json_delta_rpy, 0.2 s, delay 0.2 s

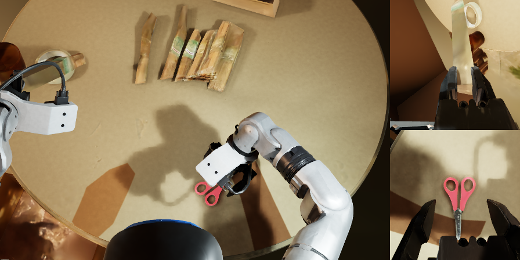R 261 -90 58, -27 35 -90, 77 64 2, 75. L 366 280 257, 78 15 -61, -63 18 -75, 17. Camera -3 3 851, 43 -5 -90, -2 -100 5

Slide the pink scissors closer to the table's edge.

{"right": {"position": {"x": 0.0, "y": -0.7, "z": 0.5}, "rotation": {"roll": -0.2, "pitch": -0.1, "yaw": 0.1}, "grip": 0.90}, "left": {"position": {"x": 0.0, "y": -0.4, "z": -0.4}, "grip": 0.00}}
